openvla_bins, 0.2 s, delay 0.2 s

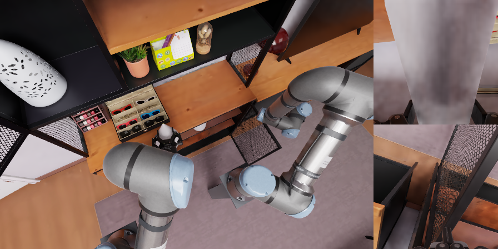R 543 -51 1231, -21 9 97, -70 68 -22, 0. L -106 29 895, -20 -74 64, -98 20 -8, 70. Camera 644, 0 -39 -92

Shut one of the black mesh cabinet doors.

133 128 127 123 130 134 1 133 131 136 128 127 126 87
